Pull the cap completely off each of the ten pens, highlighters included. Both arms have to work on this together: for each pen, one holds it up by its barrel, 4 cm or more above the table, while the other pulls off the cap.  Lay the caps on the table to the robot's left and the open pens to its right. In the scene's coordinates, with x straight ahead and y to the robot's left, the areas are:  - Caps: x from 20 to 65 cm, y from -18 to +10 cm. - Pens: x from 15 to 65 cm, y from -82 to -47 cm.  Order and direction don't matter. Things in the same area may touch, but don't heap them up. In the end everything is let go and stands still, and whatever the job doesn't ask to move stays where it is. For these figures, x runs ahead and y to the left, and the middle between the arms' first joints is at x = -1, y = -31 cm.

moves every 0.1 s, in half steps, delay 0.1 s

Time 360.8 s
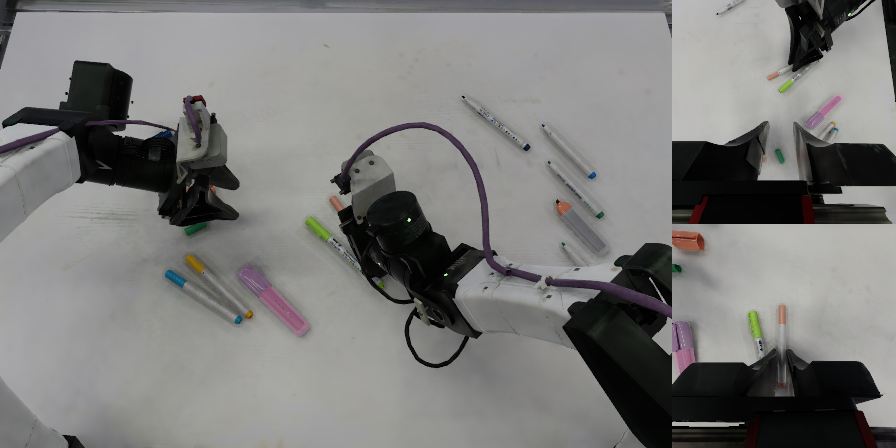C567 R505698333459562567585499553011 L466676337587550504505498400042

R489378517507500506490
R485380527512488510490
R485396529513476512490
R492422529513462512490
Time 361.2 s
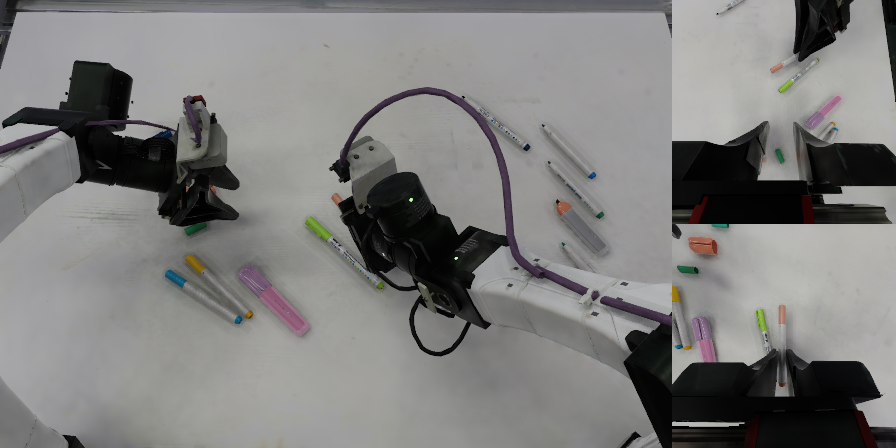C567 R506688331459567562583500556011 L466676337587550504505498400042

R494438528514452510490
R484436530518444513490
R477430530521440516490
R473428530522436517490 L515500499
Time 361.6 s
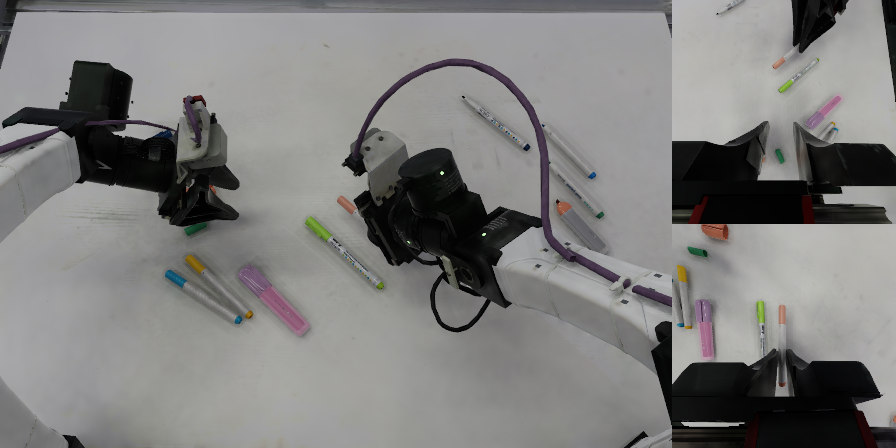C567 R510687331449570550572503569011 L466676337587550504505498400042

R473434530521436516490 L529500497500502500500
R474444527520434514490 L554500496500504500500
R477456524518434513490 L574498493
R481466518515434511490 L586498495499504498500
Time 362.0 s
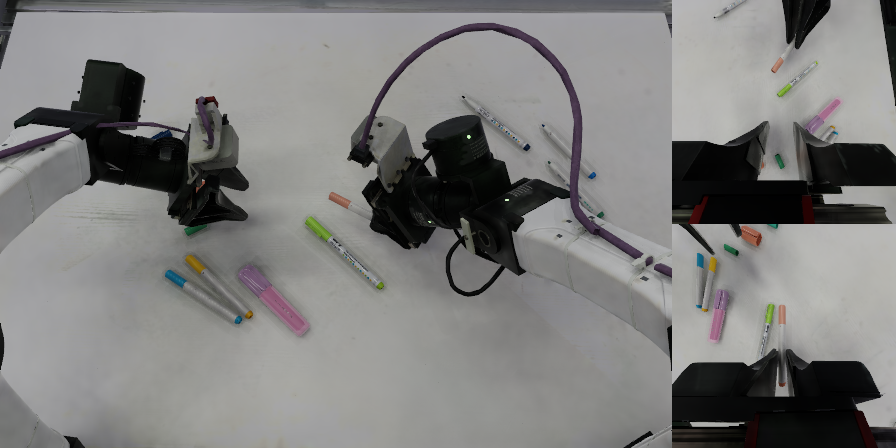C567 R510683332436567538554505584011 L469676337587550503504499400042

R484468515515434511490 L587500497
R484466515516434513490 L581502499497500499500
R485466512516438513490 L573506500
R487470511515448511490 L555508503
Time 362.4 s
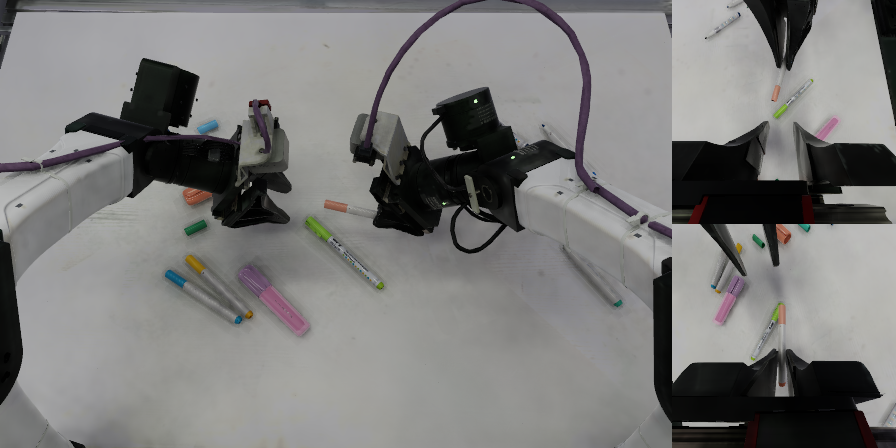C567 R511682333426565515526507596011 L485676335587550498498499400042

R488472509515460511490 L546506508
R486474509512470510490 L539504513
R487474511512476510490 L537506512
R486474518512480510490 L533506509
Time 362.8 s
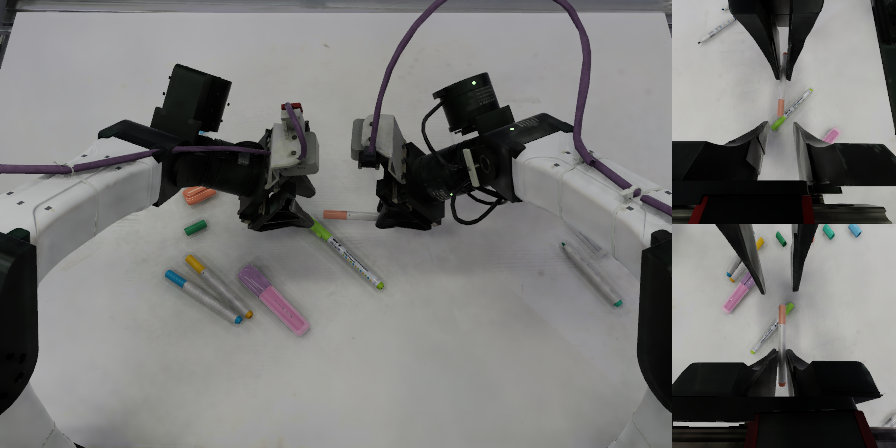C567 R511682332424565502508507599011 L492677335586550498499497400042

R489474521514484510490 L530502510
R487474522515488511490 L519498512
R488474524513492512490 L519498510
R486474525513494512490 L519498510
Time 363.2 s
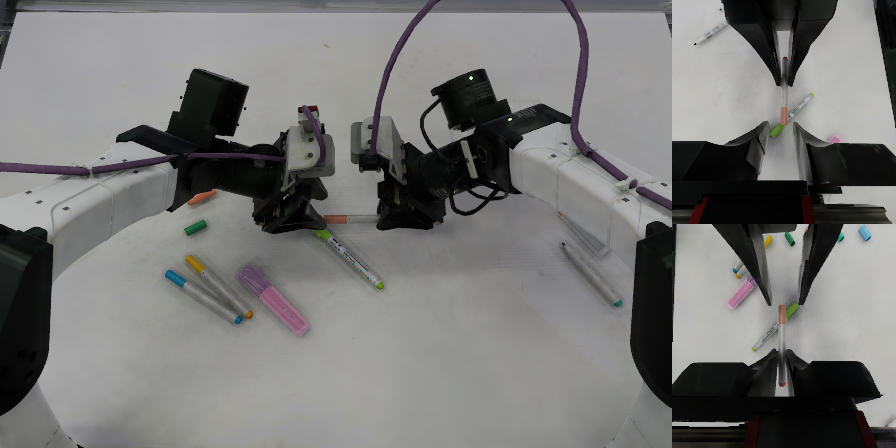C567 R511682332424564497502507600011 L495679334586550498500496400042

R487474527512496510490 L523498510
R488478524512498508490 L523500509
R490484519509498507490 L519498510
R494492513506500504490 L512494510506498498500
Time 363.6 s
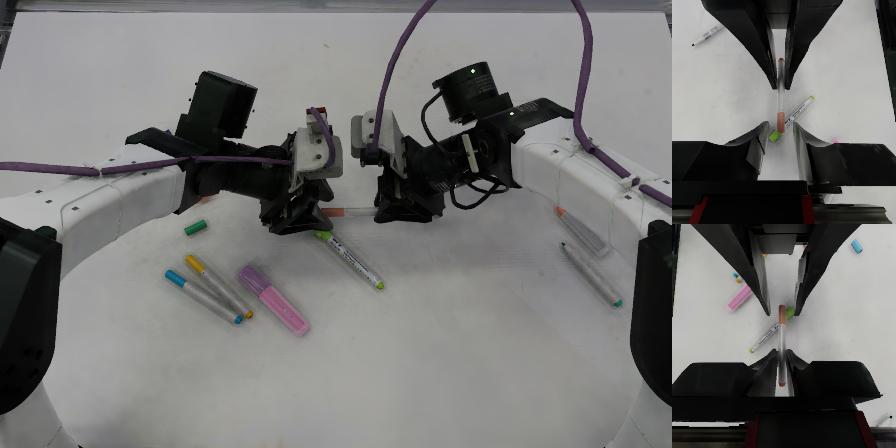C567 R510680333422562498500504600011 L497679334586551498500496400042

R495496510 L509492512506498498500
R498498507 L509492512506498498500
R500500504 L508492510
L507492508
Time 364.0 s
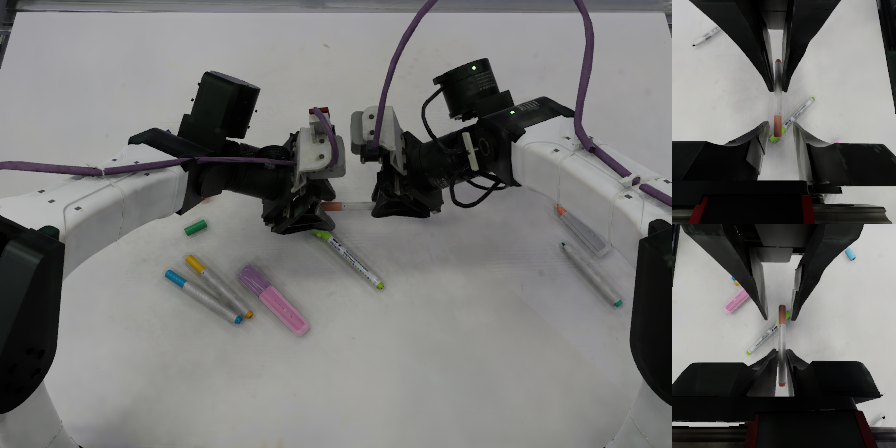C567 R509679335421561499500501600011 L498679335586551498500496400042

L507494506
L504496505
L501496504
hold
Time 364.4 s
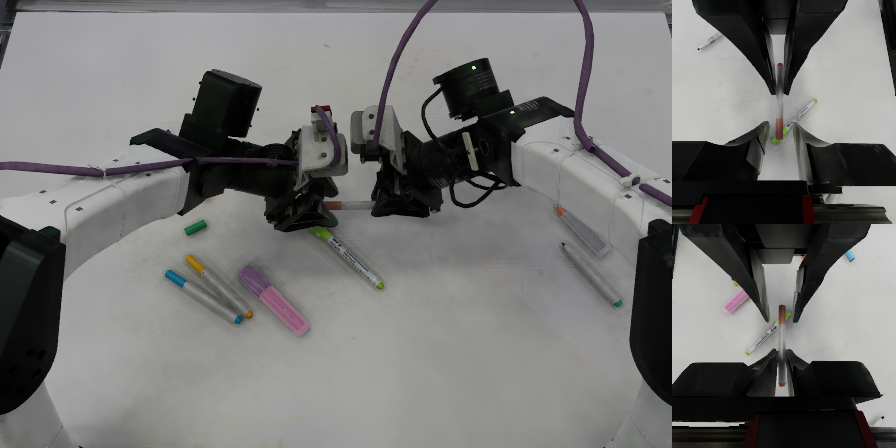C567 R509679335420561499500501600011 L498679336587550499500498400042

hold
hold
L500500500500502500460
L500500500500502500460
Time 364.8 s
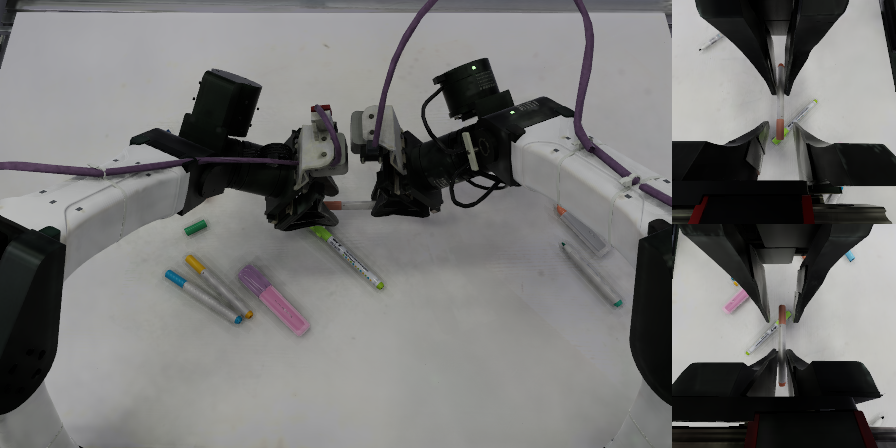C567 R509679335420561499500501600011 L499679336587550500501498400036

L500500500500502500470
L499500498500500500490
L499500498500500500490
L499502498500500500490
R511506496497502497490 L487506499497500503490
R523510498494502496490 L474510499495498504490
R548518497490506491490 L450518498491496510490
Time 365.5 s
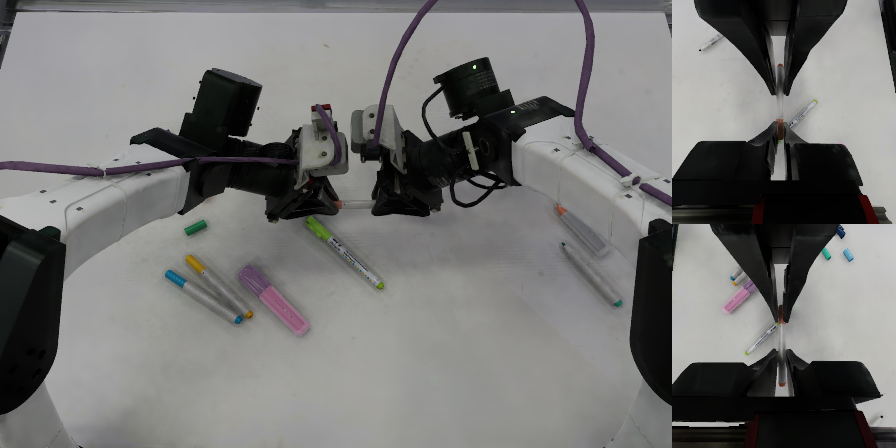C567 R509679335420561500500501600011 L499679336587550500500499400011

R571526496484510487490 L430526495485492512490
R595528496483512483490 L404530494480490516490
R617532498481514479490 L379534497479486517490
R638536503484516476490 L355536502477480519490
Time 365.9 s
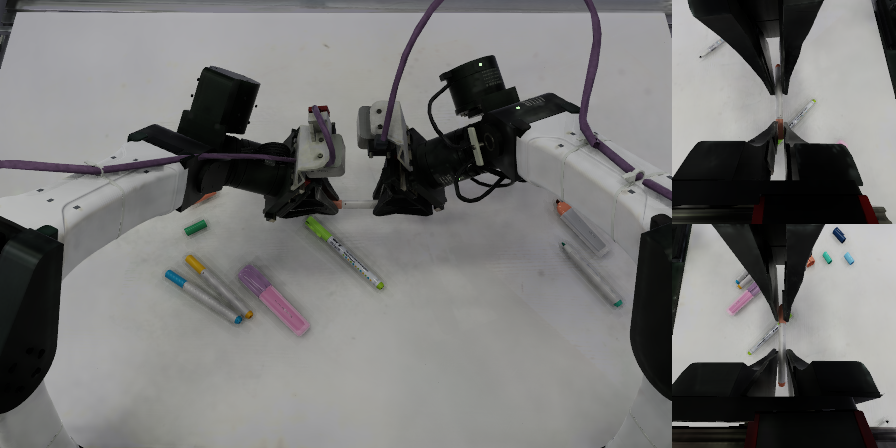C567 R510678335418558497499504600011 L499677335587548497497500400011

R618524502492512484491 L374522495485486512490
R582516507499514492491 L405514491491488505490
R565514520503520497491 L416510500496484501490
R563518536506532498491 L416508511499478498490
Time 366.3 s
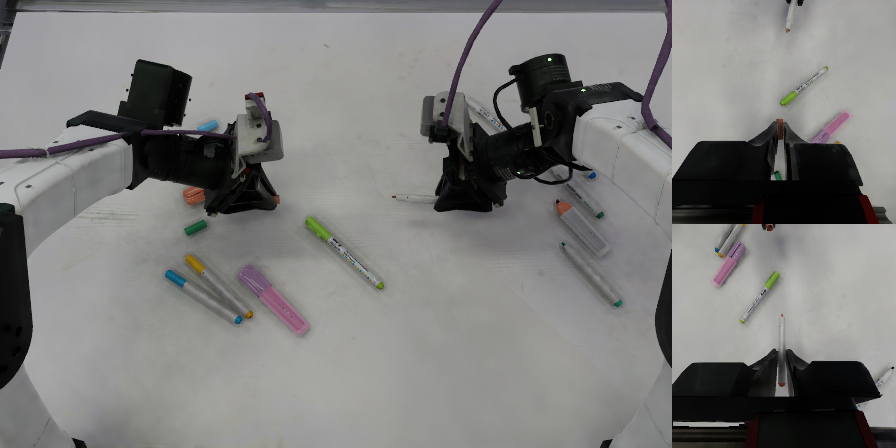C567 R531682339424565504514510599011 L477683340583556504510492401011

R567524547506540500491 L416504521503474497490
R566522554509546501491 L420500531507472495490
R562516562513548501491 L422496536509472496490
R564512566515550501491 L423496538509470496490
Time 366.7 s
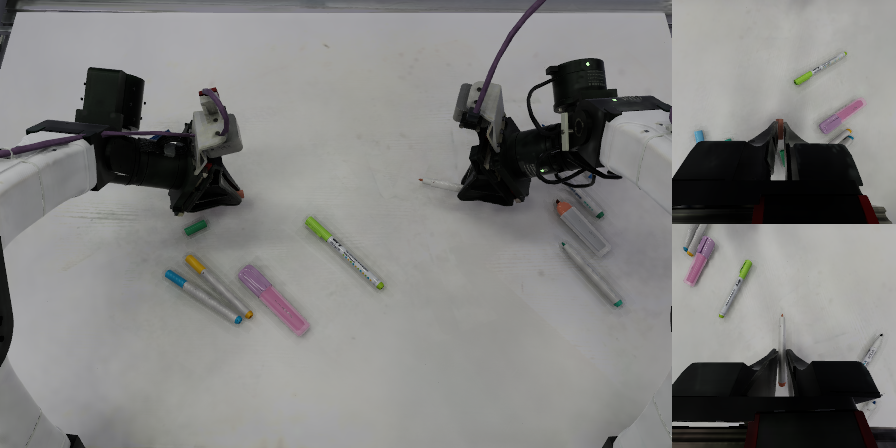C567 R541686345425564519532510594011 L464686345582556515523492403011

R563508570515552501491 L421498541509468496490
R565504574517552500491 L421502541507468497490
R566506573516554498491 L419504541507466497490
R564516568515548499491 L419508541506466498490
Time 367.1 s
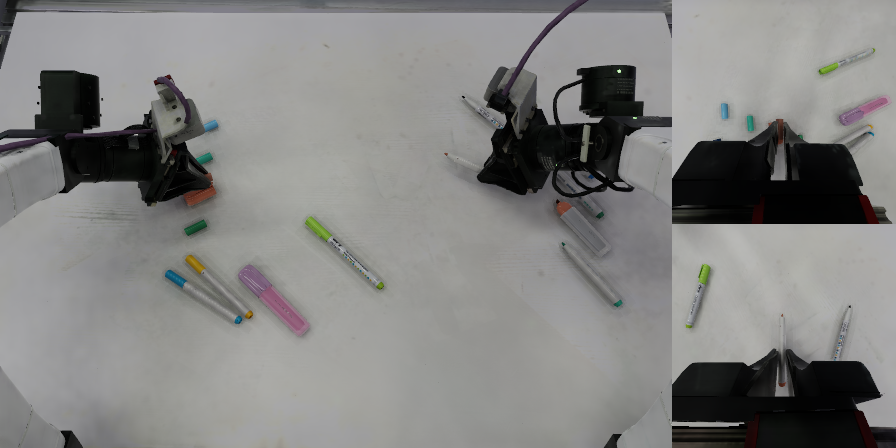C567 R550689354431562538553507584011 L452686352579554529537496407011

R560528563512544498490 L419514540503466497490
R544528543509530496490 L441516525501476497490
R532542528505520496490 L448528520499478496490
R523546515503512497490 L456534515497482499490
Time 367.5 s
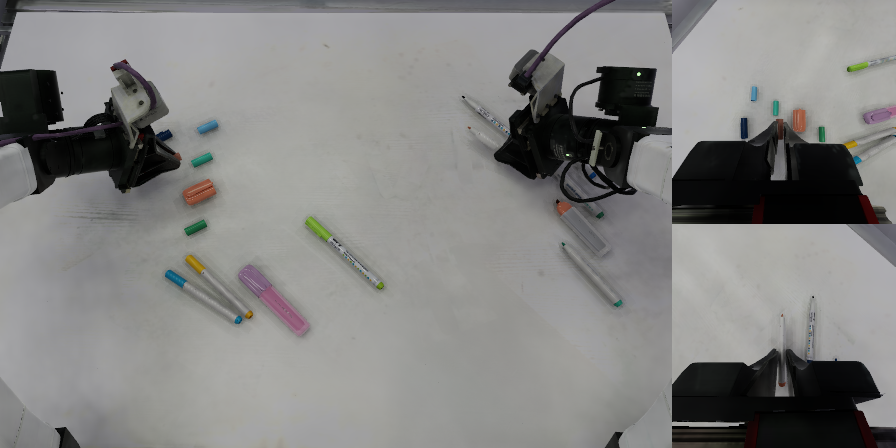C567 R557691363440560553568503573011 L442686359574551543550500413011

R519544512503508497490 L457538512497484497490
R517540506503506497490 L462544506496486500490
R513530501503504497490 L471542503496490500490
R510520498505504496490 L480540499496494500490
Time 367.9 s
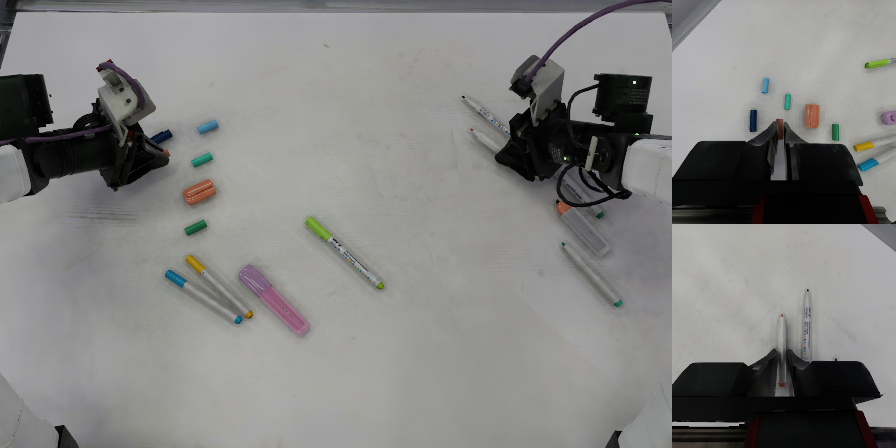C567 R558696365441559555570503572011 L437689362572551547555500416011

R507516497502502495490 L485536495496494500490
R507518495 L483534496497496499490
R507518495 L483526496
R507516497 L485530493
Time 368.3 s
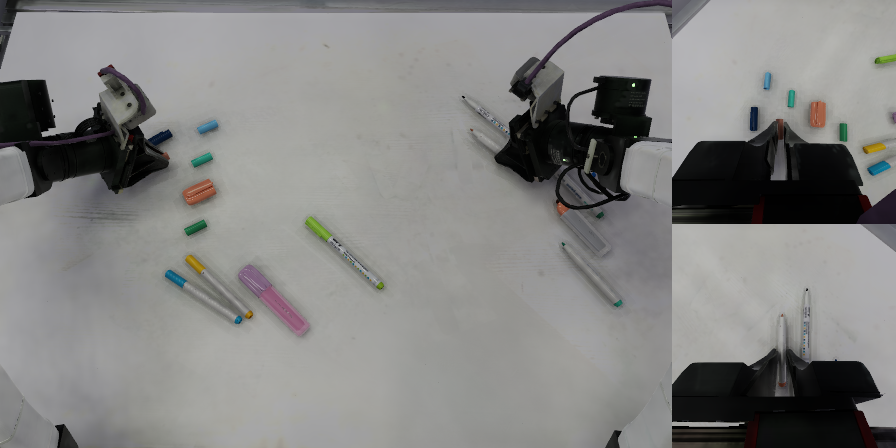C567 R559697365441559555570503572011 L436693363572551548555500417011

R507514497 L488530492
R507512497502502495490 L492526490
R507510497502502495490 L493522488
R507510497502502495490 L493516488
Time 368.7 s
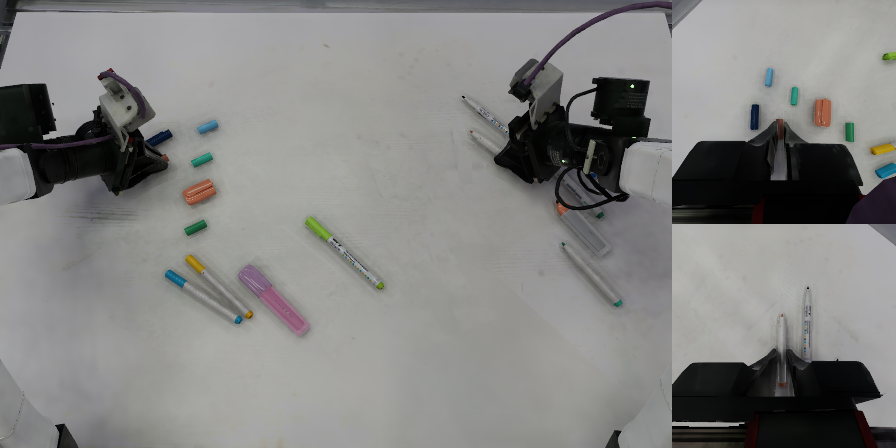C567 R559698365441559555570503572011 L435695364571551548556500417011

R507510497 L492516486
R505508496 L492516486
R504504499 L494516485
L495514487
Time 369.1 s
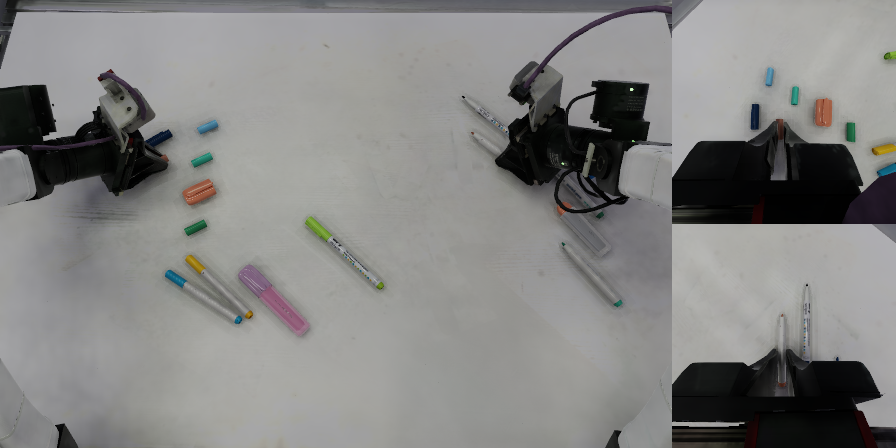C567 R559699365442560556571502571011 L435696363571551548556500417011

R501502497 L496508491
R501502497 L499504496
R501502497
R500502496
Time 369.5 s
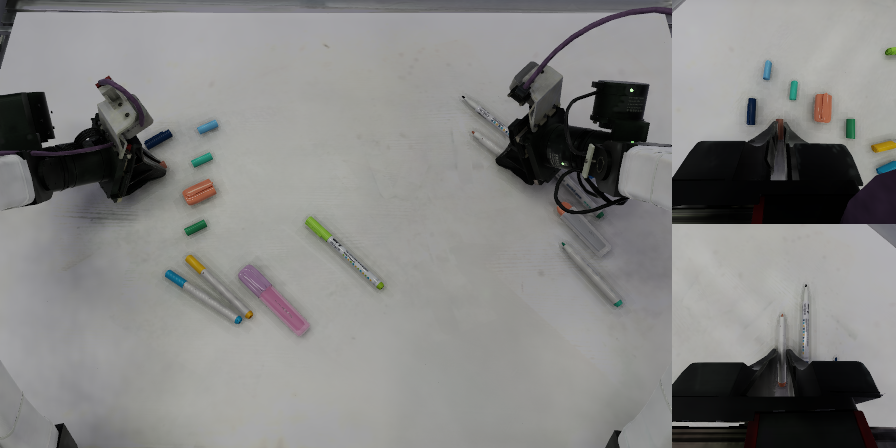C567 R559699365443559556570501571011 L434697362571552548557499418011

R500502496
R500502496
R500502496
R500502496
R500502496498502501516 L502498499499500498522
R500502496498502501516 L502498499499500498522
R500502496498502501515 L502500499499500498520
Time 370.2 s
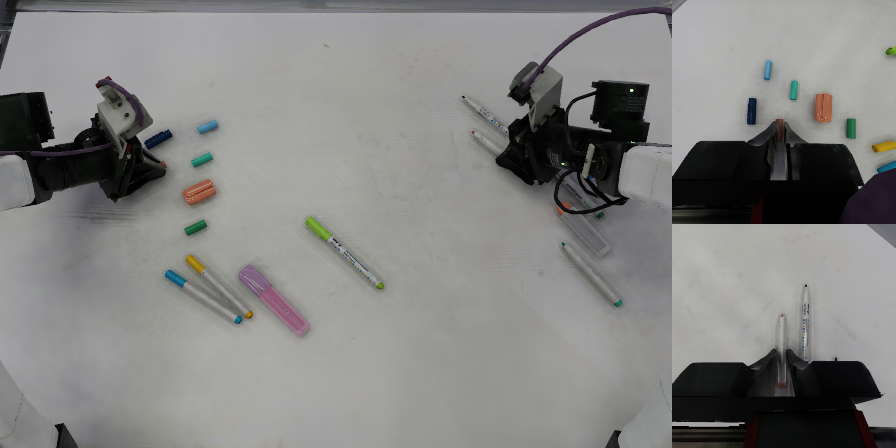C567 R559699365442559556570501571018 L434697362571552548557499418021

R501502497
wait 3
R501488497 L502498499
R501472497 L502496499
R501444497 L500488500
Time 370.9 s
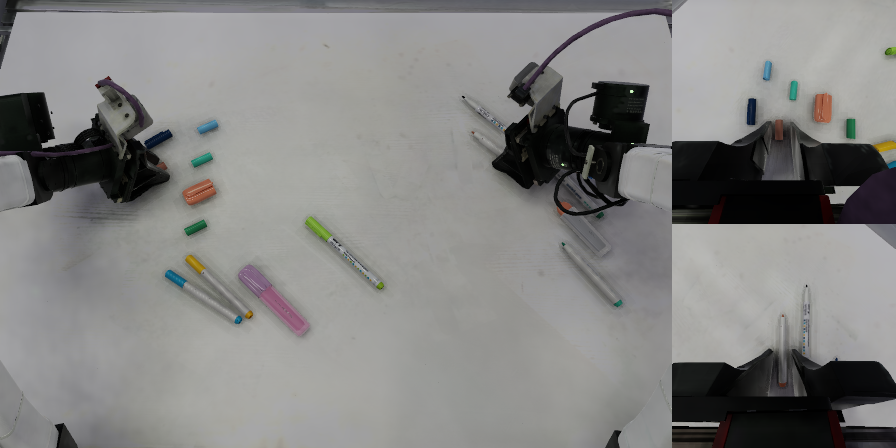C567 R559699365443559557570500571026 L434697362571551548557499418032

R500416500 L500480500
R489396500 L500462500
R479380506511498502500 L500444500
R456390497514496503500 L500420500
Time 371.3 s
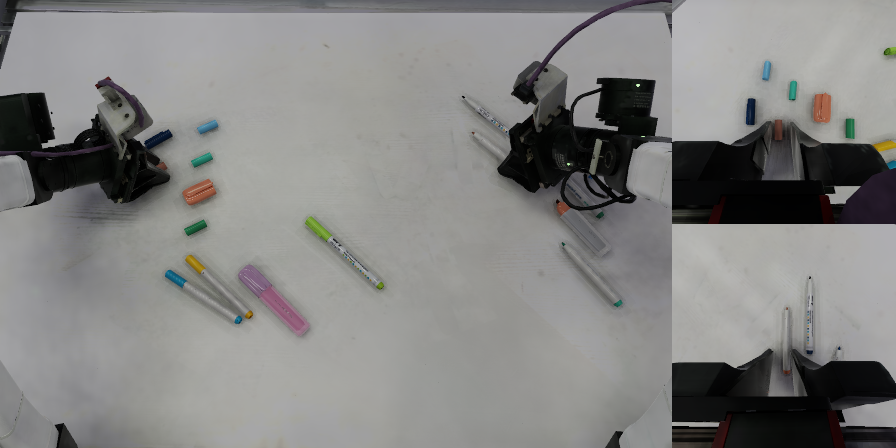C567 R560696361445564553572505569026 L434697362571551548557498418032

R436410484514496503500 L500396504
R416434470512494504500 L512388498507510502500
R406458457508494503500 L524396484507518502500
R410466460510496503500 L543420462504530500500
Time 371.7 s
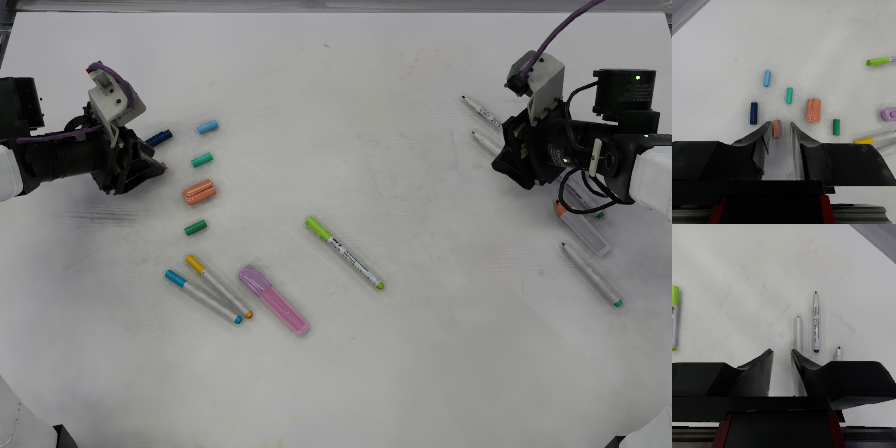C567 R553685356445564554572503569026 L434688361572551547556497417032

R415464468514500503500 L558438444502540499500
R417460472517500504500 L568452436502546499500
R415458475517500506500 L575456433504550499500
R415458479520500507500 L576456430506548500500
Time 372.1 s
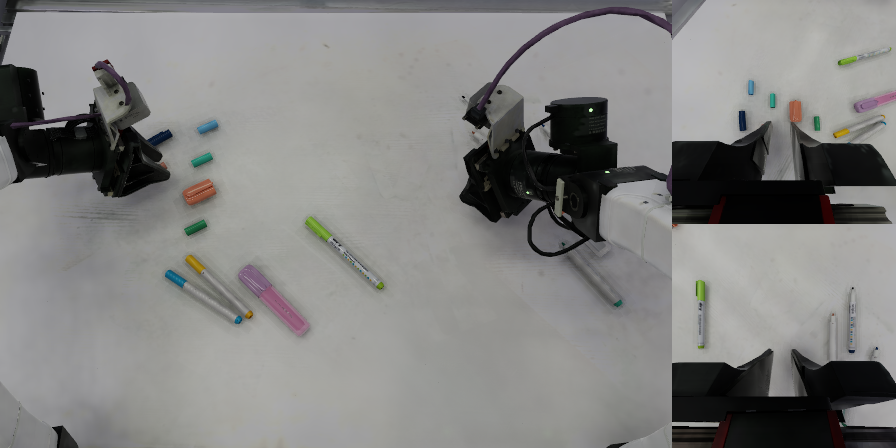C567 R542687345446567551571504570026 L440684354579551534543495410032

R412460478520502507500 L574458429508544499500
R412460476518502508500 L572454430508538499500
R410458477518502508500 L572450430509534496500
R410456479518502508500 L561456436507526497500
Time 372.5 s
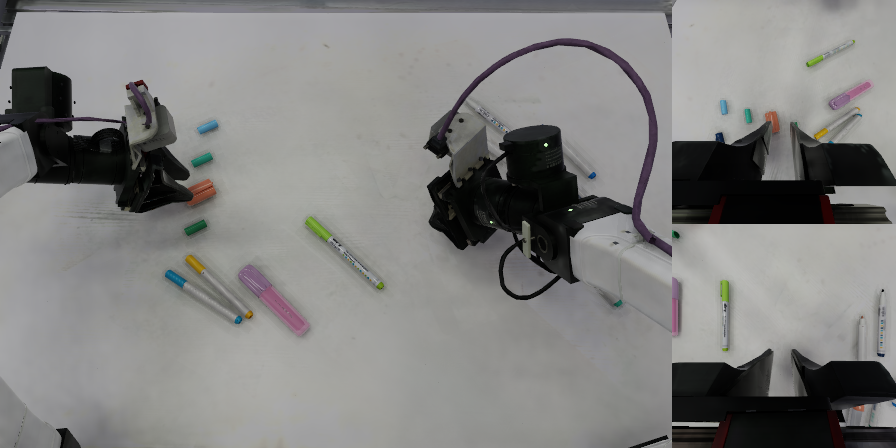C567 R531688336446567551571503571026 L450682346584551519524496403032

R412458476519502510500 L551464442503520497500
R411464474517502511500 L532472460501514497500
R416468476517504511500 L518476474501510497500
R433466491515504511500 L512478481501506497500
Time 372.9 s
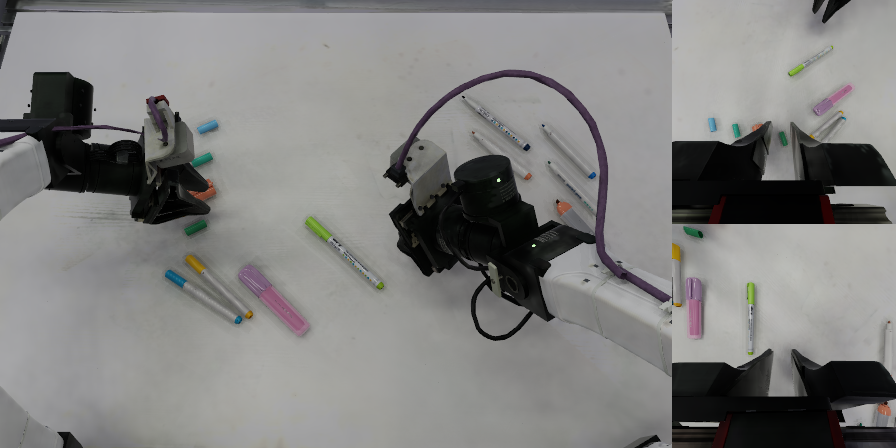C567 R520688327447568551570502571026 L456679340586550513516498401032

R440468499516504513500 L511478483
R446470504516504513500 L510478486
R445474502516502513500 L510478486
R444476498516498513500 L510478488
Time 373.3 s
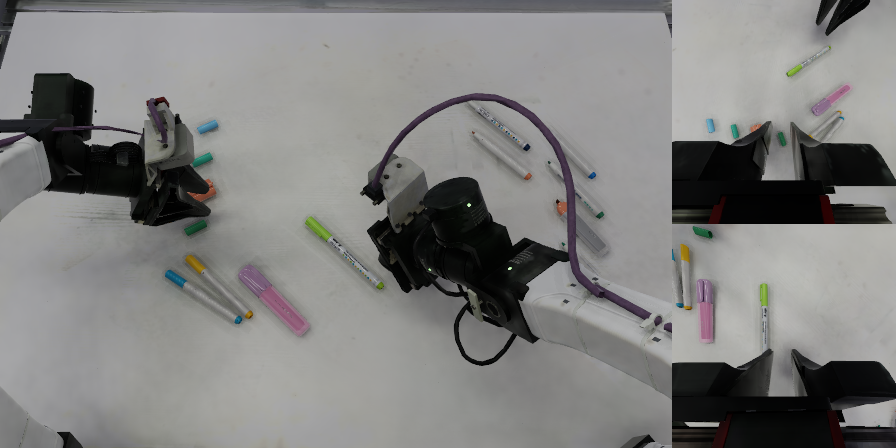C567 R514689323448568552572501570026 L456679339586550512515498401032

R450476504514498514500 L509484490
R456476508513500512500 L506494493
R456478508511498513500
R455480506511498511500 L498504501
